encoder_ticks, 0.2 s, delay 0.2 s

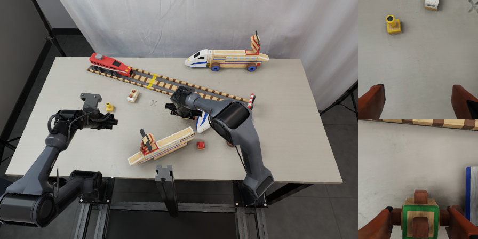R joints 36 119 -79 -13 49 66, 334 -43 40, 24 -7 -97, -26 -97 0, 57. L joints -5 57 -36 -3 46 5, 230 277 162, 49 -5 -87, -11 -99 -1, 71. Camera -192 -49 903, 50 3 -86, 3 -100 -2
2460,3406,1148,1896,2601,2804,57,1988,2693,1639,2013,2567,2105,71

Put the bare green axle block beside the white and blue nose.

2478,3410,1175,1888,2570,2830,44,1988,2693,1639,2013,2567,2105,72
